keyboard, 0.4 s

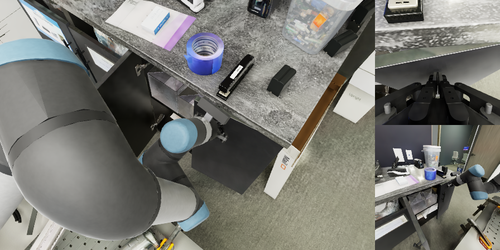R 97 791 381, 42 78 47, 74 0 -67, 1. Camera 713, 0 90 43, 100 0 0

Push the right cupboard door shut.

> d3 f2 w8 i1 x1
